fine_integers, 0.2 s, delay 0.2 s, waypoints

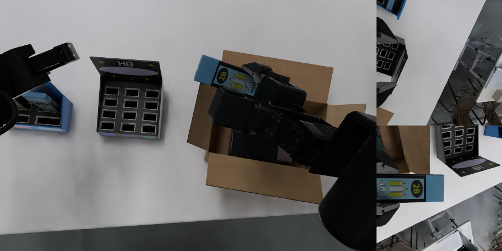R 545 -74 201, 64 32 -70, 77 -35 54, 46. L 565 232 259, 57 -30 -77, 19 -86 47, 59. Camera 326 28 803, 24 -1 -97, 0 -100 0
54541,-7448,20090,21809,16971,11329,4560,56496,23235,25915,25794,4545,7508,5866

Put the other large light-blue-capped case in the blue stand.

55768,-5582,20989,21097,15979,12682,3168,57439,20408,26860,25116,5468,6763,5970
